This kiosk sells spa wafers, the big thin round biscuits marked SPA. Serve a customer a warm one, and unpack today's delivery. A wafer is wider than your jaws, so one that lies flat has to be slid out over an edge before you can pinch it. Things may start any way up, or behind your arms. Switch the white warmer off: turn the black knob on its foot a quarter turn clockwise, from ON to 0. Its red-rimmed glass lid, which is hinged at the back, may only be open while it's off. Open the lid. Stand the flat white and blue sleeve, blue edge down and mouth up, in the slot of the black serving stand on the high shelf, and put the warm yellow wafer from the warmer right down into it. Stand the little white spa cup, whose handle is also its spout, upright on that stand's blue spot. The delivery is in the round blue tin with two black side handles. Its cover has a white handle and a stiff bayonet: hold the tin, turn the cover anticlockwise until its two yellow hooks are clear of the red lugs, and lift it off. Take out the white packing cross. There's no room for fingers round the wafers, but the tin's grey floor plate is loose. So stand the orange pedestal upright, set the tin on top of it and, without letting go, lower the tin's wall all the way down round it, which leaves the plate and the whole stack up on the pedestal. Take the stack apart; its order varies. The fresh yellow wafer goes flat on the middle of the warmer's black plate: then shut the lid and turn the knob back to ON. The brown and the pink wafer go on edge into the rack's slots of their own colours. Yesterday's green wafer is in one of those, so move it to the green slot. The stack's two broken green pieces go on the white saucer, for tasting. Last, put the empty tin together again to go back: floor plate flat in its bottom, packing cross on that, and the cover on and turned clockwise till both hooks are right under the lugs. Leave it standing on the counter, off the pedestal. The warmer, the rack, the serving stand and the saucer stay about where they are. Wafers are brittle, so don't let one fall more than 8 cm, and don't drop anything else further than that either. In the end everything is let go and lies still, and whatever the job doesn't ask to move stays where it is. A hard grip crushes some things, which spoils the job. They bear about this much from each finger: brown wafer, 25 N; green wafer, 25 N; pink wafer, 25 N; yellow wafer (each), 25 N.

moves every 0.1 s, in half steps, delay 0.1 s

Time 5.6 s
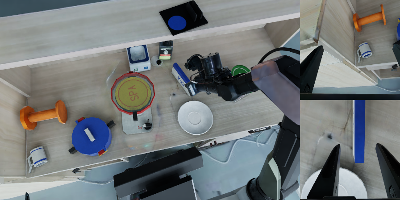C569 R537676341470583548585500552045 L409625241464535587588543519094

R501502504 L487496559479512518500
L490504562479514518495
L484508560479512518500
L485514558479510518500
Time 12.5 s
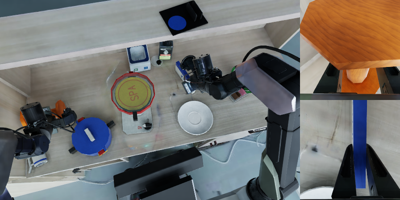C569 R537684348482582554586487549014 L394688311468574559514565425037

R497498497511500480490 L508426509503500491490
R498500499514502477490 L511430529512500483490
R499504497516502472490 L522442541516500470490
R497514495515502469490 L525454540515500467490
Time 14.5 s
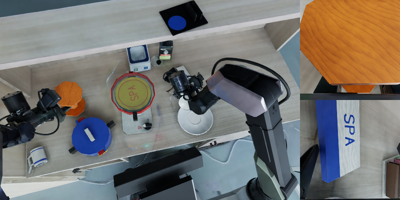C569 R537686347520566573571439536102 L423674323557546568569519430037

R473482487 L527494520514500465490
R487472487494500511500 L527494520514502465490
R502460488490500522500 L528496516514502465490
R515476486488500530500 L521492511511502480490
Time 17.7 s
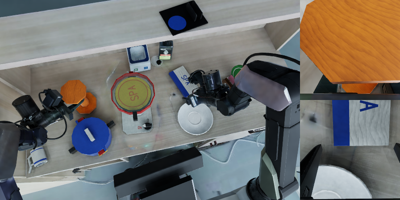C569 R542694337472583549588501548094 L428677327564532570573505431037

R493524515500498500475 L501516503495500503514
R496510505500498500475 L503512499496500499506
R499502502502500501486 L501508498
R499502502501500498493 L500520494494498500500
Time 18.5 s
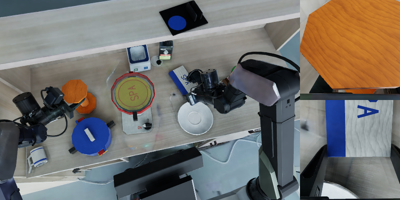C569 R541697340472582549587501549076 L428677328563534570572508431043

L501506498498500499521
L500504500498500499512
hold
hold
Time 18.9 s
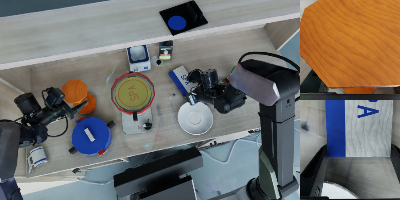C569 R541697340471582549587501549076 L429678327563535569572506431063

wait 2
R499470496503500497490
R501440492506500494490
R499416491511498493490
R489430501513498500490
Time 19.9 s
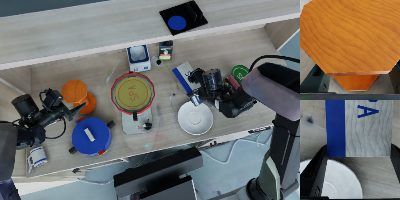C569 R544683336481580558586485549076 L427677325564534569572506431063

R496414480527494488490 L470484469
R494424479524494491490 L473486472
R493420483524494491490 L474490470495498509500
R495416484527496488490 L476496465490498516500
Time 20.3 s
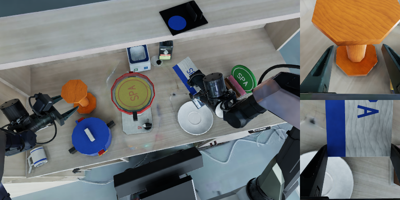C569 R544671332487572568582469548076 L422675320563536569572506431063

R492422485524496491490 L479494468491498514500
R491420490523496493490 L481496468489498515508
R494414494525498487490 L482502465483498520508
R493418496522498491490 L486500468485500520500
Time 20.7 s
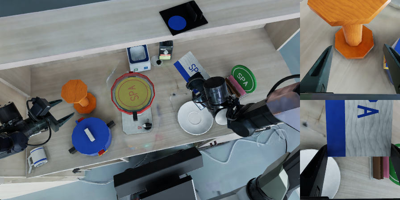C569 R544659330494562578576452544076 L418675313558548566572508431068

R487414506522498492490 L484498472487500519505
R491410514523500489490 L483502469485500518500
R489406515523500489490 L481502468485500520500
R489410521520500490490 L480500472485502520500
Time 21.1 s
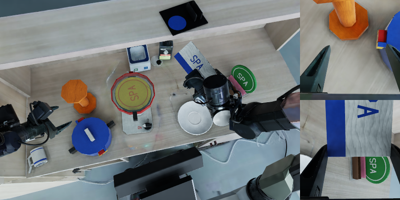C569 R544645331501552586568437537076 L416677306550563559570510429074

R487412527518502491490 L480500472485504518500
R489414532518504491490 L477500473485504518500
R491438520512502496490 L484498484492502512500
R492442525511504493490 L484500484492502512507
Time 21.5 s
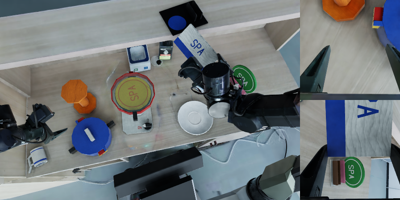C569 R542631337507542590561427529076 L412678301543575550567510427074

R493434534511504485490 L479506476486506516507
R489424540515506486490 L477504473484506518500
R492438544513508481490 L472504471482508521500
R494448549510510478490 L468506464477510524500
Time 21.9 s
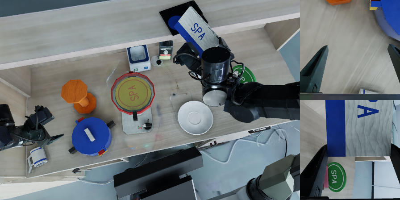C569 R541620343515534593552417522076 L408680295536584540563510423080

R495458553508512475490 L467508461477508526506
R498464556507514473490 L468508464476508528506
R498474556503516472490 L471508461476508528500
R497480558504516470490 L473508461478508527500
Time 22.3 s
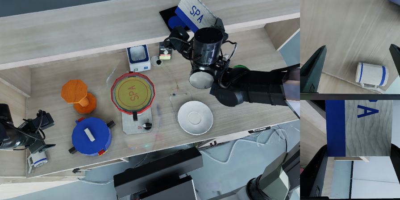C569 R540612355530525592531406516076 L400682286517596520557507418086

R499484559504516470490 L477508461478508527500
R500490557503516472490 L479506461478508528500
R499494535503510484490 L491502478486506516500
R498494531504510489490 L496504482489506513500
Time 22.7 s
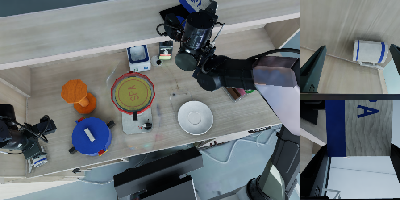C569 R540611364542517589513402513076 L396683280501600507553505415086

R500490532501510484490 L489504477488506517500
R504486533504510487490 L491504476487504515500
R501492523503506491490 L496504482490504509500
R499498515504504495490 L496504486492504510500
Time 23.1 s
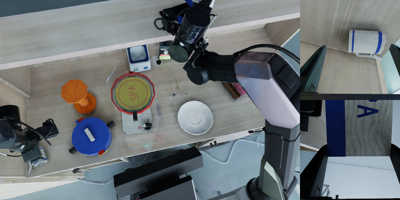C569 R540610370549512586501401513076 L393684276491600499551504414086

R501496509503504497490 L494504485492502510500
R504496508 L494504485492502510500
R504496506503502499490 L494504485492502510500
R503494505503502497490 L496504486492502510500
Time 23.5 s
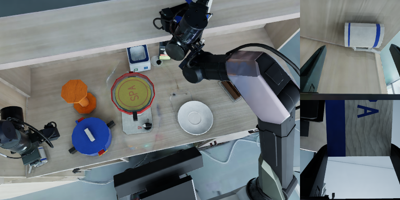C569 R540611372551510585497401513076 L392684273483598494549503413086

R503494505504504499490 L496504486493502508500
R501494504 L499504491494502504500
R502490501 L501502496
R503490499
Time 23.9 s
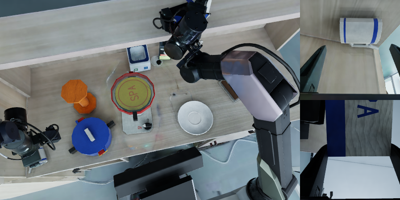C569 R540612373553508585495401512076 L391685271479597490548502412086

R503488499
R503488499
R503490499
R503494499
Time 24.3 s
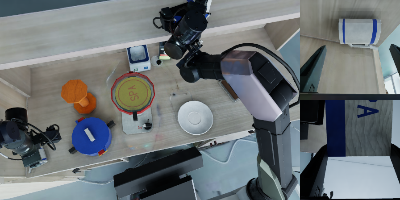C569 R540612373553508585496401512076 L391685271479597490548501412086

R503494499
R503494499
R503496499
hold
hold
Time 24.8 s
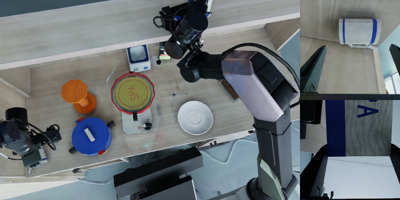C569 R540611373553508585496401511076 L391685271479597490548501412086

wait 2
R501500498501500498490
R501500496
R502504494501500498490
R502504494
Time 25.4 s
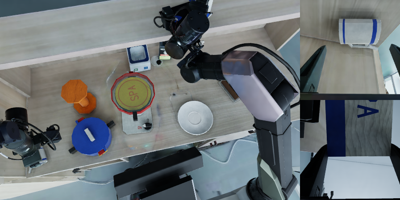C569 R541610373553507585496401511076 L391685271479597490548501412086

R499508496
R499514497
R498516499
R498520499
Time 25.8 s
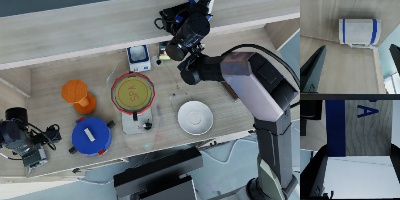C569 R541611372553506584496401510076 L391685271479597490548501412086

R498518499
R497522501
R497522501
R497524501
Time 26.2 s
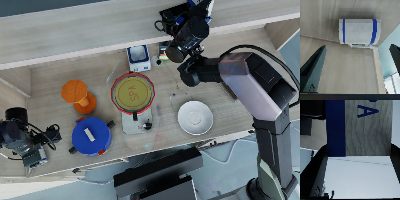C569 R542614372553506584496401510076 L391685271479597490548501412086

R496524501
R497522501
R497516501
R497510501
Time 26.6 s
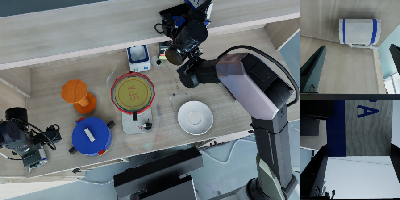C569 R542616372553506584496401510076 L391685271479597490548501412086

R497506501
R497506501
R497506501
R497504501
R498504499
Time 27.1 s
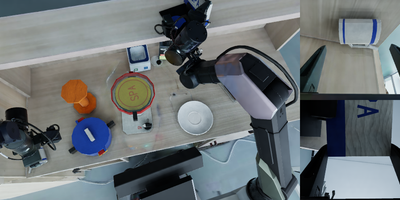C569 R542617372553506584496401510076 L391685271479597490548501412086

hold
hold
hold
hold
R498500499499500497514 L497520495501500496500
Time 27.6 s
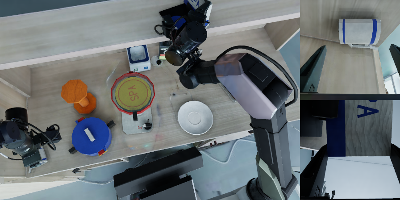C569 R542617372553506584496401510076 L391685271479597490548501412086

R498500499499500497511 L494540492500502494500
R500500500500500500507 L493550489497502495500
L489550488
R480498489 L494530494499502497481
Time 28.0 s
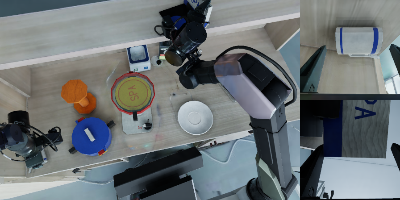C569 R542618372553506584495401511086 L391692270481598490547500412086

R461498478 L497512497499500497481
R450490473 L496500501500500500472
R446480471 L497500501502500501481
R460482474496490518500 L497500501502500501488
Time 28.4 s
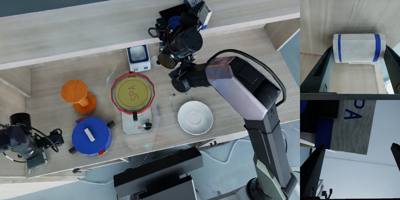C569 R536616368554506584493401512086 L390694269482598489547499412062

R470492477494482532500 L497500501502500501489
R493482477489482521500 L509472505501498498489
R503472478490486522500 L520444509
R503478480491486520500 L527426515503496497490
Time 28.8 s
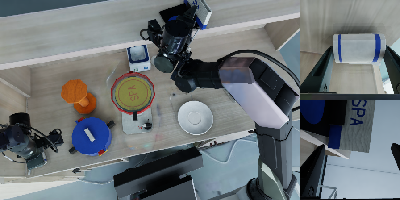C569 R530617365544518588509402516086 L391692269483598488548497412062

R500482487496490511500 L522448516
R496488486494488517494 L529462520501492490490
R491496482490484528494 L544468525500486481490
R492488478488480530494 L551468538501484479490
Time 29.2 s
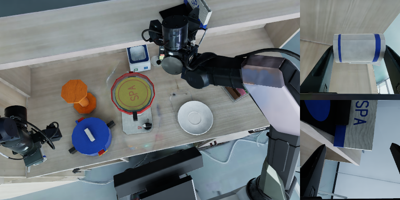C569 R528617362532529590521405523082 L396682272489599488553496415062

R494482479491480533500 L549470537501482479490
R497484478491482533500 L547474537501482479490
R498490476489482532500 L547474535501482479490
R497492478489480532495 L549472536501484479490
